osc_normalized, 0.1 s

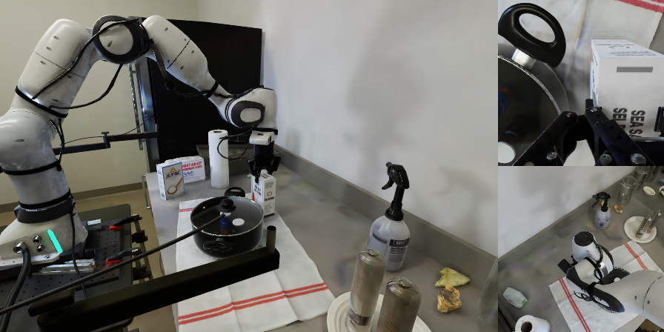R 674 -13 158, 0 0 -100, 100 5 0, 45. Camera 258 -797 564, 38 85 -36, 91 -41 0

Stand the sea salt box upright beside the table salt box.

[-0.001, 0.000, -0.003, 0.000, 0.000, 0.000, 0.89]
